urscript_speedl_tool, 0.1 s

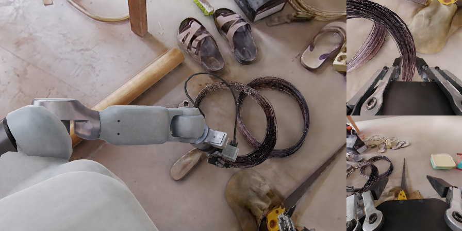R 372 973 4, 57 58 58, 71 0 -70, 101. L 193 1157 189, 52 83 -22, -38 0 -92, 33. Camera 1202, 0 96 29, 100 0 0

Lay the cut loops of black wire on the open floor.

speedl(in_tool([0.000, 0.000, 0.000, 0.00, 0.00, 0.00]), a=5) # right
rq_move(0) # right
speedl(in_tool([0.059, 0.015, -0.191, 0.00, 0.00, 0.00]), a=5) # left
rq_move(255) # left
